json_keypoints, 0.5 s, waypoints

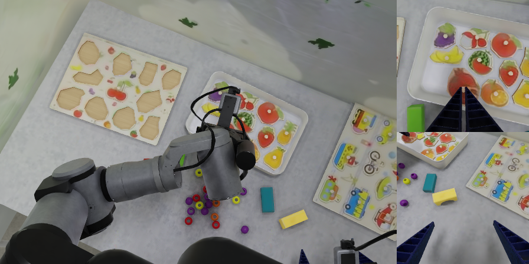R 255 -217 82, 61 36 -71, 51 -86 0, 103. L 418 94 57, 49 9 -87, 18 -98 0, 7. Camera 124 33 1119, 24 11 -96, 41 -91 0
{"right": {"points": [182.1, -260.6, 166.8, 223.7, -164.2, 82.1, 286.1, -270.4, 81.6]}, "left": {"points": [358.4, 83.3, 161.0, 420.0, 80.5, 57.2, 415.1, 107.2, 57.1]}}

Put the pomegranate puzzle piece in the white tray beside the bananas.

{"right": {"points": [181.7, -260.6, 166.6, 223.1, -163.9, 82.1, 286.0, -270.1, 81.5]}, "left": {"points": [356.9, 77.4, 140.4, 417.7, 77.8, 36.5, 414.2, 97.5, 36.5]}}
